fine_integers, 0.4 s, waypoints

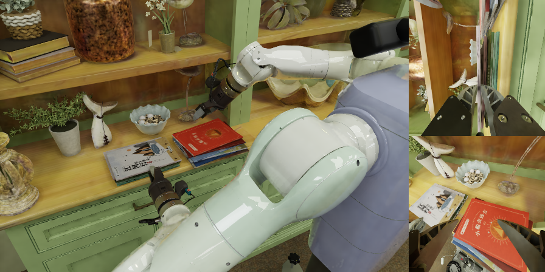R 602 27 141, 51 36 -78, 41 -90 -15, 78. L 524 263 40, 100 -8 0, 0 0 -100, 4. Camera -216 481 677, 72 -41 -56, -49 -87 0
60248,2730,14091,-26802,-5074,-8795,7800,52367,26287,4043,-11695,12642,-12718,360

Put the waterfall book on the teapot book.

60252,2732,14103,-26803,-5075,-8794,7800,52373,26550,2904,-11726,12619,-12693,0
